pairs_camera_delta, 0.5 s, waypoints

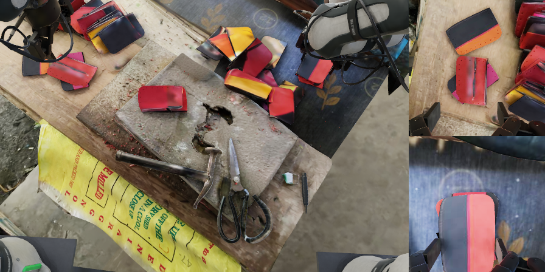R 300 -190 995, -2 37 93, 85 49 -17, 78. L -337 -212 878, -3 36 93, 34 -87 35, 80. Camera 876, 4 -37 -93

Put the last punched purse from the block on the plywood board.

R: position x=+2 y=-22 z=-57 rotation rx=+0.0 ry=-0.3 rz=+0.7 grip=+10 | L: position x=+75 y=+17 z=-6 rotation rx=+0.3 ry=-2.9 rz=-6.1 grip=+5
